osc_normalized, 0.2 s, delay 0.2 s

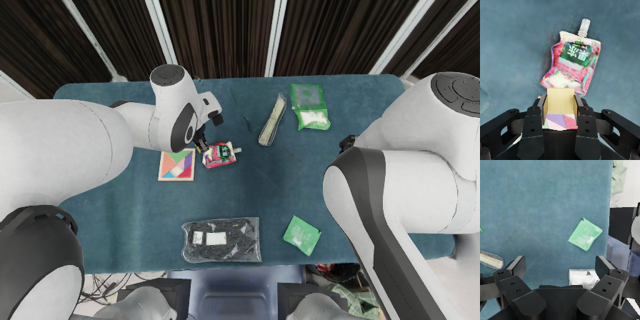R 328 -239 300, 0 1 -100, -100 -4 0, 85. L 497 120 102, -1 -7 -100, -85 -53 5, 31. Camera 160 -13 851, 36 1 -93, 4 -100 1

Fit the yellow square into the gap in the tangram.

[0.000, 0.000, 0.000, 0.000, 0.000, 0.000, -1.00, -0.098, 0.140, -0.060, 0.009, 0.019, 0.055, 1.00]
